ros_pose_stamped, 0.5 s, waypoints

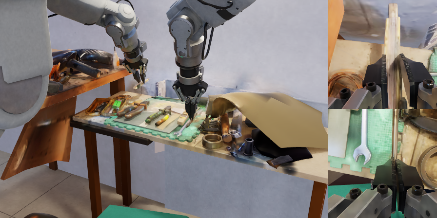R 463 -189 71, 25 4 -97, 15 -99 0, 5. L 703 126 63, 50 9 -86, 17 -98 0, 13. Camera -412 -573 474, 82 44 -37, 48 -88 0
right_pose: {position: {x: 0.4635, y: -0.1890, z: 0.0706}, orientation: {x: -0.989, y: -0.074, z: -0.127, w: 0.011}}
right_gripper: {position: 0.0048}
left_pose: {position: {x: 0.7025, y: 0.1258, z: 0.0633}, orientation: {x: -0.961, y: -0.084, z: -0.262, w: 0.022}}
left_gripper: {position: 0.0128}

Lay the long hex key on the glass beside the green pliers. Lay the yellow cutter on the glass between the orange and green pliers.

right_pose: {position: {x: 0.5076, y: -0.1257, z: 0.0661}, orientation: {x: -0.991, y: -0.026, z: -0.132, w: 0.004}}
right_gripper: {position: 0.0000}
left_pose: {position: {x: 0.7025, y: 0.1260, z: 0.0631}, orientation: {x: -0.961, y: -0.084, z: -0.263, w: 0.022}}
left_gripper: {position: 0.0000}
